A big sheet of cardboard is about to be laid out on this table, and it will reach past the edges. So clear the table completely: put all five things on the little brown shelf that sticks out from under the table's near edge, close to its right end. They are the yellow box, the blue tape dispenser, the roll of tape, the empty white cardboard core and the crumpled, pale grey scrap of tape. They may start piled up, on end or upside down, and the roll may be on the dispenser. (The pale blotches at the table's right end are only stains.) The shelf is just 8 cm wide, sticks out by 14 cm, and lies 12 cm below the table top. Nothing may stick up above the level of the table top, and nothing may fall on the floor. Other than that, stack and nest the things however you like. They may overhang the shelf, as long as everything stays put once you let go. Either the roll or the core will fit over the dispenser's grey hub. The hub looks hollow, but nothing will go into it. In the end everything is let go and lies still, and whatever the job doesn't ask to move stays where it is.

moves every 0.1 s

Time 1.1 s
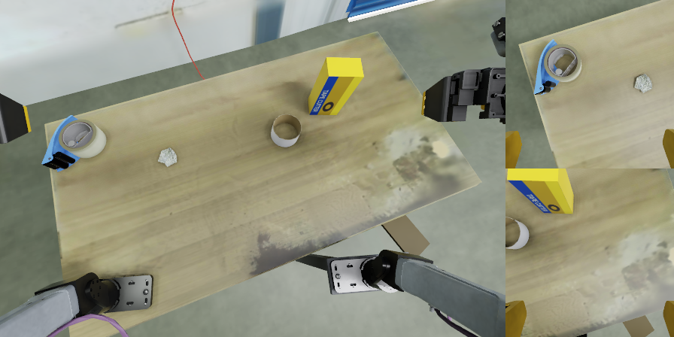C572 R584578308497589546600500505093 L408576295501588548600497504093

R496505504500508502495 L494509504499501502495
R491511507499516505495 L488519508498503503495
R481520510497520507486 L483527510496503504490
R474525511497522508488 L480529511496504504493
R476523511497520507494 L482524511497504504500
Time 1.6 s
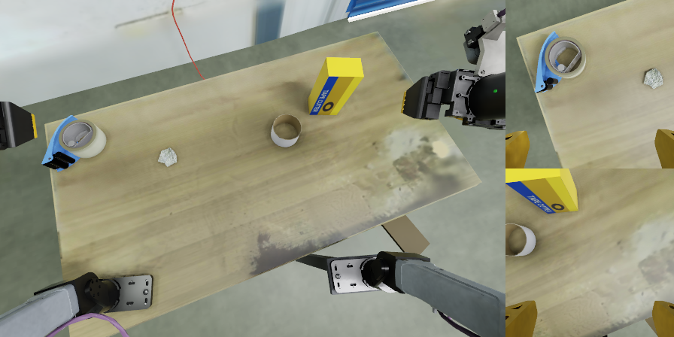C572 R577585309498591542599506491078 L405584296501590543600498503082

R476524511497521507489 L482524510497504504493
R476525513497523508489 L482524510497504504493
R476524511497521507494 L482523509497503504500
R475526512496521507488 L482525509496503504494
R474526512496522507488 L481527509496503504494
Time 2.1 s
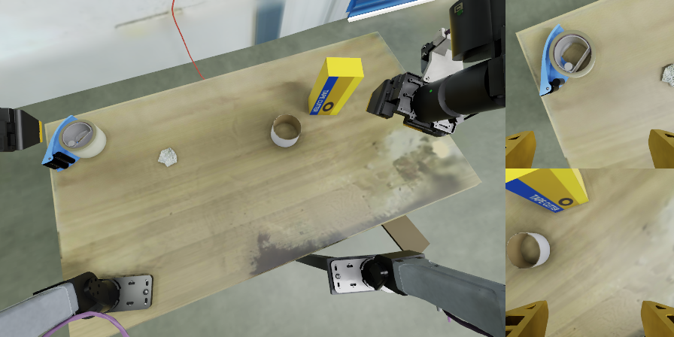C572 R566595312498593535595513470059 L400594299500593538600500500072

R476525511496520507494 L482525507496503504500
R474527510496521507489 L481527507496503504493
R473527510495522507489 L480527507495503505493
R474525509496520506494 L481525507496503505500
R473527509495520506491 L480527507495503504500
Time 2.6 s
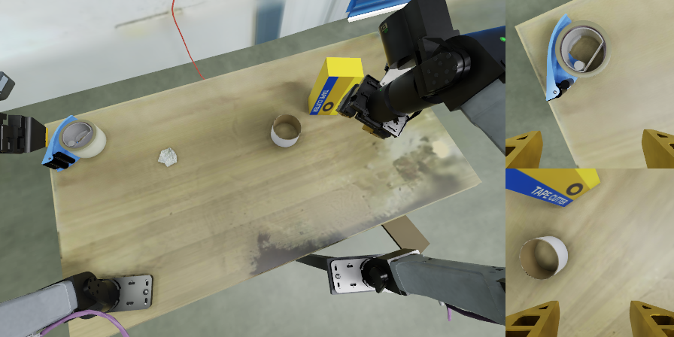C572 R555606316497596529585518450043 L394604301499595532600502498064

R473529508494521506492 L480528506495503504500
R475527507495520506500 L481526505495503504500
R473529507494520506500 L481528505494503504494
R471529506494521507500 L481529505494503504494
R472527506494519506500 L482527504494503504500
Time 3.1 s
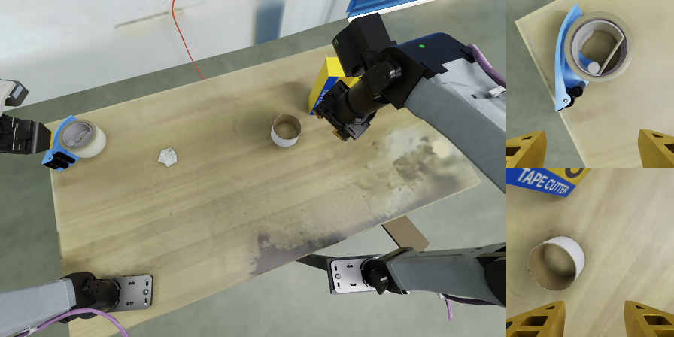C572 R545617319496597523571519432037 L388614304497596526600505495059

R473526505494517506500 L482527502494503504500
R475523503494515506500 L484524502495503503500
R477520502494513506500 L485522501495502503500
R479517501495511505500 L487520500495502502500
R483511500496508504500 L490516499496502502500
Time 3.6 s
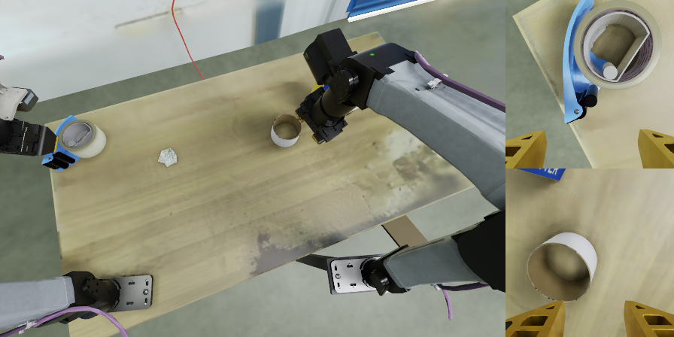C572 R538626321495598518558517421037 L384622306495597522600507493059

R486507500497506503500 L491515498495502502500
R488505500497504503500 L491515497495501501500
R488505500497503502500 L492516497495501501500
R488504499497503502500 L492514497495501501500
R488503499497503502500 L492513496496501501500
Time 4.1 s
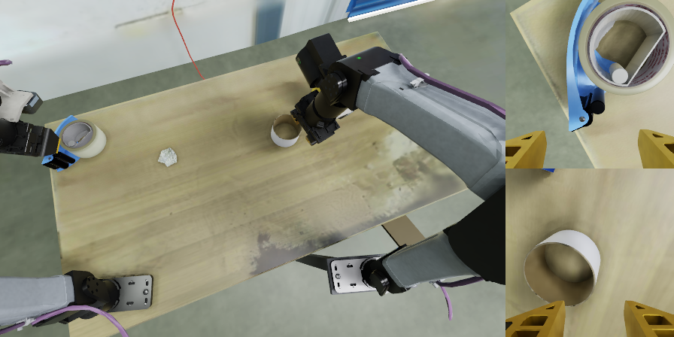C572 R535629321495599516554516417037 L382625307494598519599507492059

R488502500498503502500 L493514496495501501500
R489501501498502502500 L493513496495501500500
R490500500498501502500 L495511495496501500500
R492499499 L496508495497501500500
R492498499 L496505495
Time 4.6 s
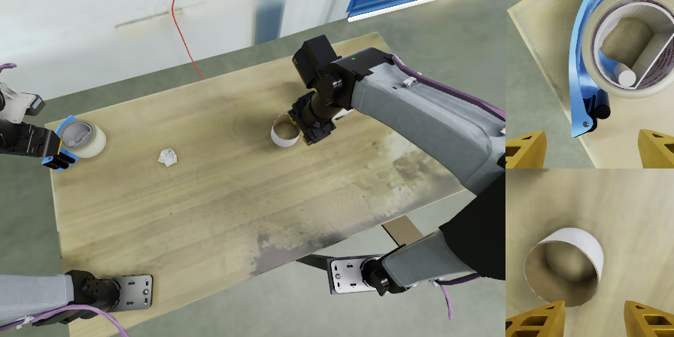C572 R534630321494599515552516416037 L381628307494598518599507492059

R493498499 L497505495497501500500
R493498498 L497505494497501500500
R495498498 L498505495497500500500
R497499498 L499504495
R500500498 L501504496
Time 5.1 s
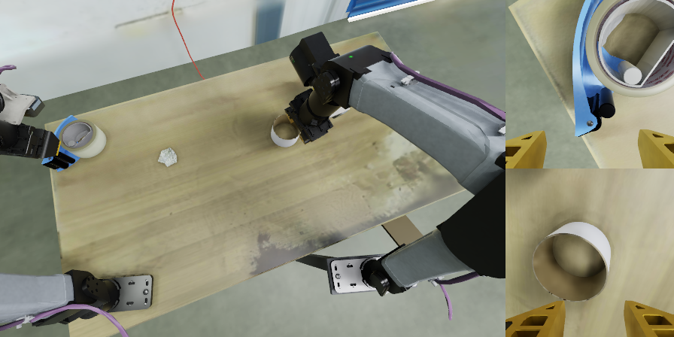C572 R532629322492598516552518416037 L380628306494598517599508491059

R501501497 L501502497
R502501497 L501501498
R502501497
R502501497
R501501498
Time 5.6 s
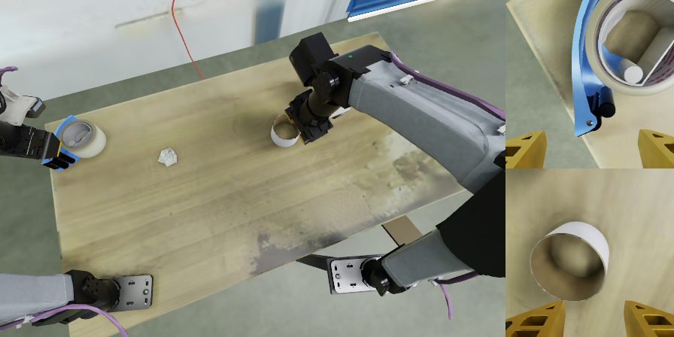C572 R532630322493599515552517416037 L380629306494598516599508491059

hold
hold
hold
R499508499498501499500 L500507498498500499500
R498516498495501498500 L499515496495500498500
R498524498493501497500 L499524496493500496500
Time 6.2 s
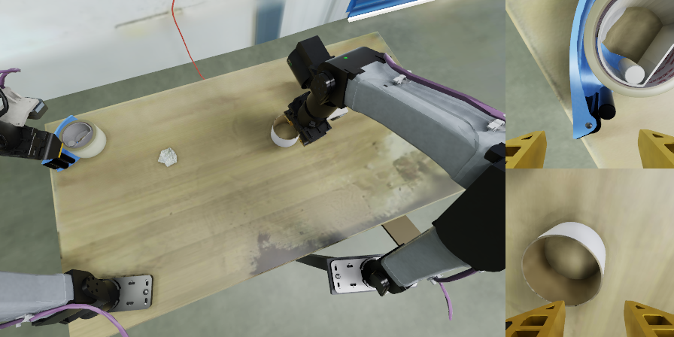C572 R532633321494599512552513415037 L380632306495599514599506491059

R499525498493501497500 L499527496492500496500
R500519499495501497500 L499521497494500497500
R499514500497501498500 L500516499495500498500
R499511501498501498500 L499511501497500498500
R499510501498500499500 L499510501497500498500
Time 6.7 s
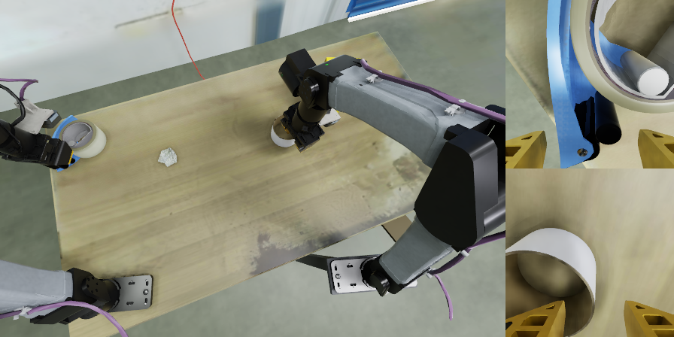C572 R532641320498600504552504414037 L380641304500600504600500491059

R499509502498500499500 L499508502
R499506502 L498503503
R499506502499500499500 L498502504500500500500
R500506501 L498504504499500499500
R500508501498500499500 L498507504
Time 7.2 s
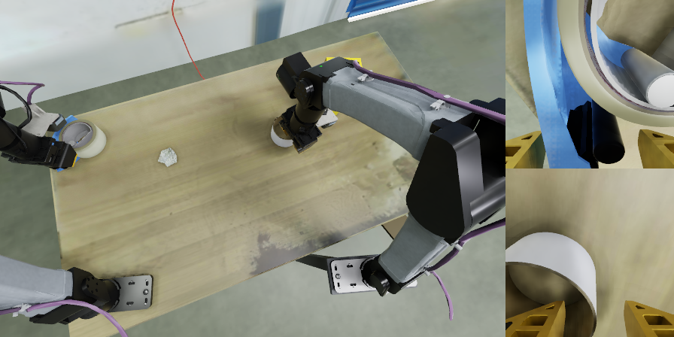C572 R532644320500600501552501414037 L381644303502600500600498491059

R500507501 L497504505
R500504501 L496499506
L496496507
L496496507
L496496507
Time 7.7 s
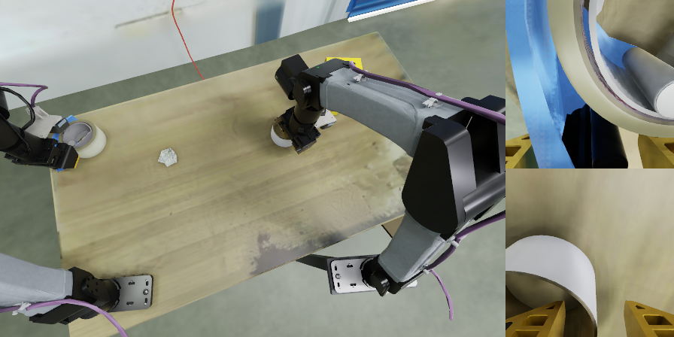C572 R532645320500600500552500414037 L381645303503600499600497491059

L497496507
L497497506
L499499504
L499500502
hold
